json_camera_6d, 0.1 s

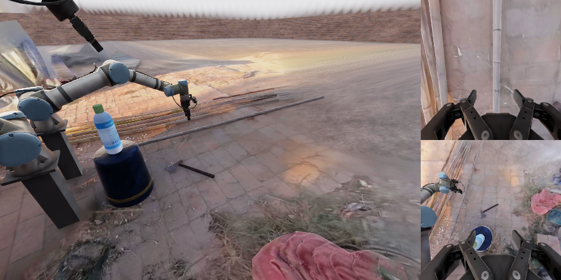R -400 -328 644, 40 61 68, 53 45 -72, 88. L -195 -188 1529, 8 84 54, 35 48 -80, 88. Camera 848, 0 -85 -52
{"right": {"position": [-0.400, -0.328, 0.644], "rotation": [0.743, -0.654, 0.145, 0.533, 0.447, -0.718], "gripper": 0.088}, "left": {"position": [-0.195, -0.188, 1.529], "rotation": [0.933, -0.252, 0.256, 0.351, 0.483, -0.802], "gripper": 0.088}}

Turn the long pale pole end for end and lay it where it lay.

{"right": {"position": [-0.400, -0.328, 0.644], "rotation": [0.743, -0.654, 0.145, 0.533, 0.447, -0.718], "gripper": 0.088}, "left": {"position": [-0.189, -0.159, 1.536], "rotation": [0.933, -0.248, 0.260, 0.352, 0.488, -0.799], "gripper": 0.088}}
